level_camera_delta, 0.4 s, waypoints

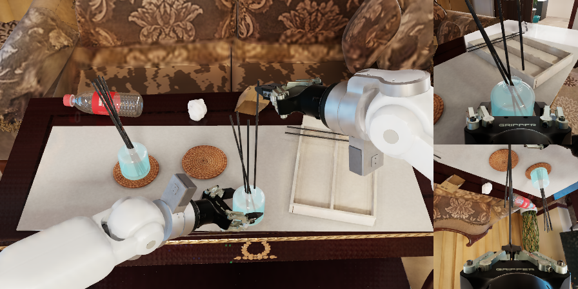R 63 548 654, -56 41 72, -81 -9 -58, 2. L 54 850 635, 71 49 50, 58 0 -82, 68. Camera 886, -2 72 69, 100 2 0

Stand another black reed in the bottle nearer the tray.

R483501496503495495498 L499503499499500501490
